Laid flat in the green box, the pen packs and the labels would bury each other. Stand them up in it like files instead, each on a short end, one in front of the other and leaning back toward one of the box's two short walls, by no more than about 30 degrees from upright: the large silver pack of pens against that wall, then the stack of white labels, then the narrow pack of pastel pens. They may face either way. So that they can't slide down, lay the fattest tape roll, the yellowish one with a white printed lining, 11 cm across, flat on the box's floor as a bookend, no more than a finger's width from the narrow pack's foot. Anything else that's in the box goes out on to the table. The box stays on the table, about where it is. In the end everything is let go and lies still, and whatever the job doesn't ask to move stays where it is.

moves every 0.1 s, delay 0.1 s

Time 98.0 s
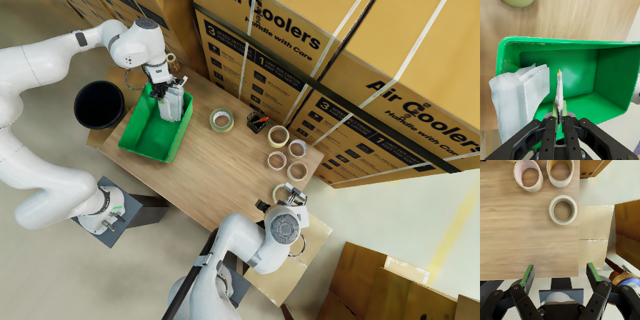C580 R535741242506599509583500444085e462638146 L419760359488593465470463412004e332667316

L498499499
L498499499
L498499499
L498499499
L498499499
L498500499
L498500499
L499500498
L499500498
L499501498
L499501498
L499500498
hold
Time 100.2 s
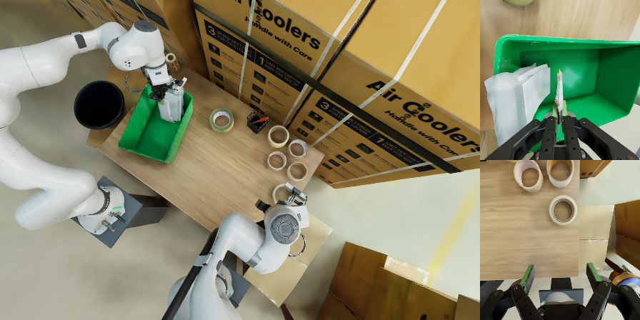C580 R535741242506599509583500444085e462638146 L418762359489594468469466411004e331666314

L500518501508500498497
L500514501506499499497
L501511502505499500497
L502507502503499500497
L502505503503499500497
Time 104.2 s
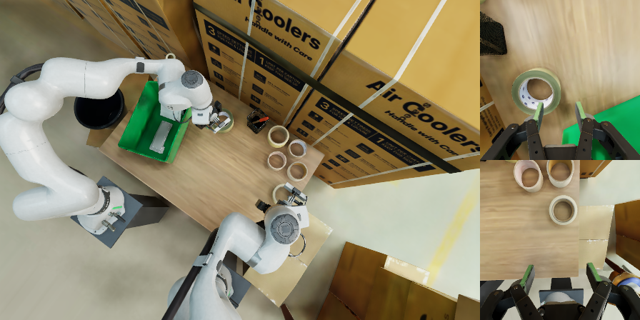C580 R535741242506599509583500444085e462638146 L471777340508599492428500430054e354676324

L497498501
L497498501
L497498500
L497498500
L497498500
L497498500
L497498500
L497498500
L498498500
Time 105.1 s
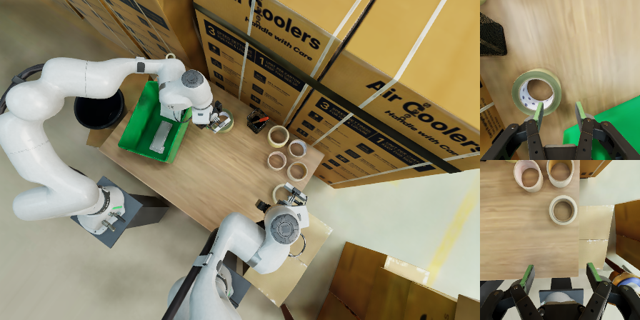C580 R535741242506599509583500444085e462638146 L471777340508599492428500431054e354676324

L498498500
L498498500
hold
hold
hold
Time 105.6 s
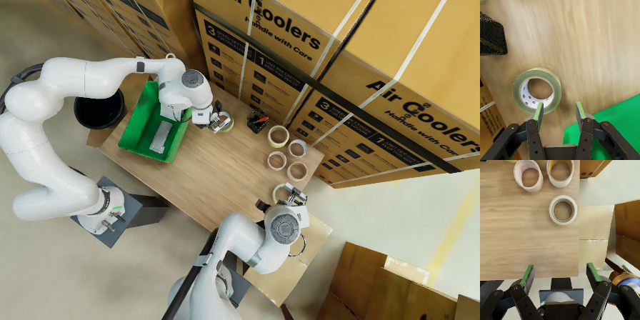C580 R535741242506599509583500444085e462638146 L471776341507599493428500431054e354675323

L499501499
L499501498
L490488497499506500500
L481475495499512500500
L464459493499521500526
L450449491499527500526
L433451491499534500523
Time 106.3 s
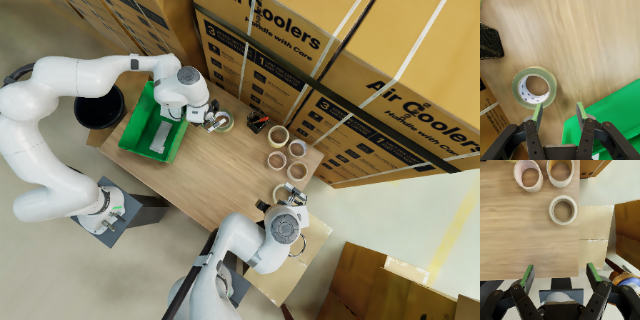C580 R535741242506599509583500444085e462638146 L466769340506599492420500441061e348673322

L422458490500538500515
L414476489499541500506
L410491488498542499500
L412508487497542499500
L416518486496542498500
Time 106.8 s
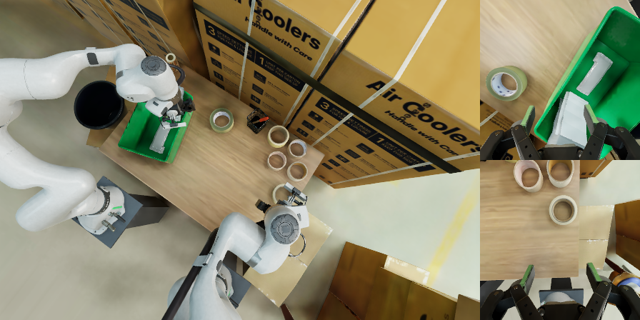C580 R535741242506599509583500444085e462638146 L435756339498600492401497484080e324668313

L430529487496538496500
L443535488497534495500
L463541488497525494500
L479544489498518494500
L495547491498511495500
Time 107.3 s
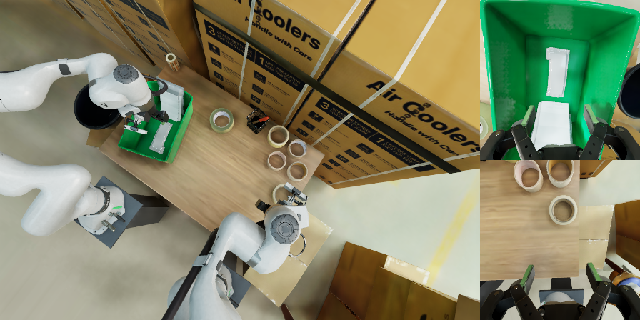C580 R535741242506599509583500444085e462638146 L407767338492599491403495525080e303674305

L507549493498507494500
L513544495499504494500
L515539496499503494500
L516525497499502495500
L516514498500501495500
